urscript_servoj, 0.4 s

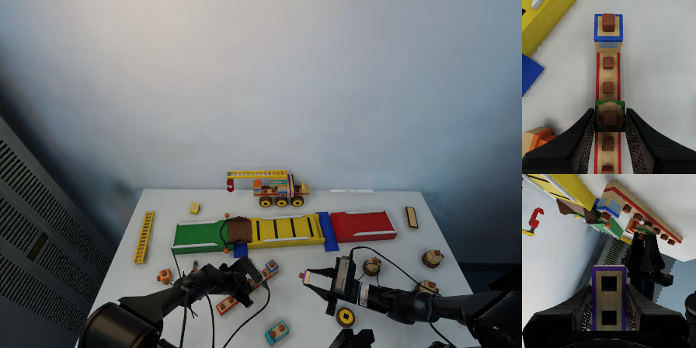R joints 27 84 -10 -43 -60 -11, 193 -43 147, 40 89 -24, -87 28 -41, 31. L joints -24 79 -23 -60 18 82, 212 138 50, 32 -40 -86, -79 -62 0, 30. Camera -112 80 872, 70 2 -72, 1 -100 -1
servoj([0.4731, 1.4593, -0.1812, -0.7489, -1.0497, -0.1996]) # right
rq_move(176) # right
servoj([-0.4142, 1.3752, -0.4000, -1.0526, 0.3228, 1.4321]) # left
rq_move(178) # left

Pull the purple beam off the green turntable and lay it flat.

rq_move(255) # right
servoj([-0.4136, 1.3524, -0.4161, -0.9475, 0.3377, 1.3273]) # left
rq_move(255) # left
